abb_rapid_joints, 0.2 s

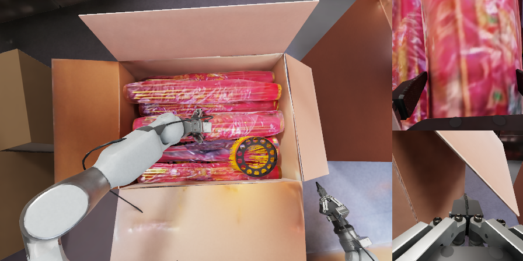R joints 72 -50 -130 81 44 24 -38, 332 -471 619, 90 28 -33, 30 -95 -1, 0. L joints 151 72 -78 -68 -62 11 26, 594 8 624, 20 -38 -90, -98 -2 -21, 96. Camera 444 8 1506, 14 5 -99, 0 -100 -5
T_ROB_R: MoveAbsJ [72.3,-49.6,-129.9,80.7,44.3,23.9,-38.1], vmax, fine, tool0;
T_ROB_R: g_MoveTo 0.0;
T_ROB_L: MoveAbsJ [150.6,72.4,-77.8,-68.2,-62.4,11.3,25.8], vmax, fine, tool0;
T_ROB_L: g_MoveTo 95.9;

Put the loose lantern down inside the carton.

T_ROB_L: MoveAbsJ [150.8,72.2,-77.8,-68.4,-62.4,11.3,25.6], vmax, fine, tool0;
T_ROB_L: g_MoveTo 60.3;
